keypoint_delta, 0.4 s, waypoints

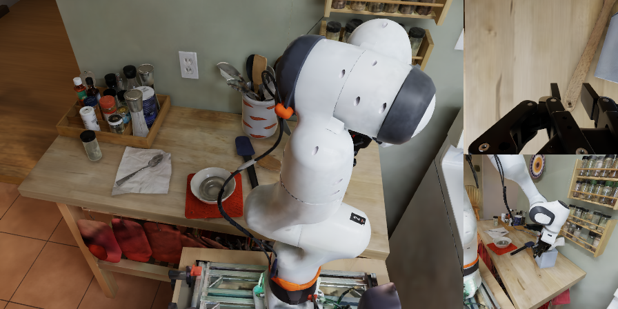R 319 826 764, -27 96 -1, 18 6 98, 29. Camera 964, 0 71 70, 100 0 0

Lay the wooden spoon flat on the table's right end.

R566499480488501545512495528
